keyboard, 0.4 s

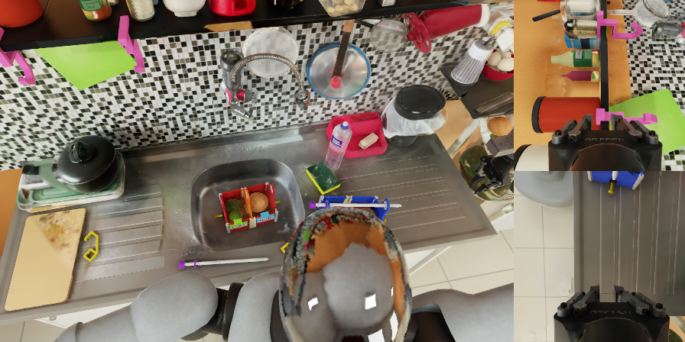R 634 825 476, 0 100 0, -17 0 99, 20. L -462 360 470, 34 1 94, 0 100 0, 29. Camera 1127, 0 84 55, 100 0 0

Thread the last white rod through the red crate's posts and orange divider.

L> a8 s25
